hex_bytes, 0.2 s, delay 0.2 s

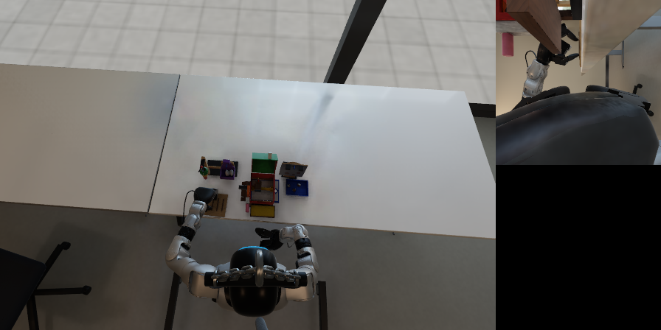R 42 1133 174, -91 -2 41, -2 100 0, 19, tips -29 69 133, -27 91 125, -56 38 53. L -158 1122 300, 30 94 -14, 39 2 92, 33, tips 30 61 129, 31 101 125, 58 42 50. Camera 1137, 0 92 40, 100 0 0

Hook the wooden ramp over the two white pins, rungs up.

800800800800800800BC58008008008008008008008008007637F98308008008009AD800800800800800800800800800
